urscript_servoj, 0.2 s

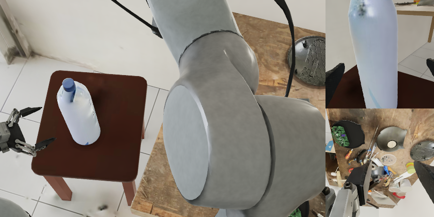R joints -95 -87 60 77 51 -23 -83, 513 -167 399, 8 -41 -91, 98 20 0, 55. L joints 72 -55 -25 -67 -33 -29 54, 439 249 -32, 69 -71 -15, -72 -70 0, 100. Camera 62 -187 1112, 40 11 -91, 27 -96 0
servoj([-1.6631, -1.5124, 1.0489, 1.3470, 0.8976, -0.4076, -1.4530]) # right
rq_move(114) # right
servoj([1.2614, -0.9683, -0.4280, -1.1769, -0.5813, -0.5034, 0.9418]) # left
rq_move(0) # left

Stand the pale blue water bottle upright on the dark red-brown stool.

rq_move(112) # right
servoj([1.2589, -0.9701, -0.4297, -1.1775, -0.5824, -0.5085, 0.9417]) # left
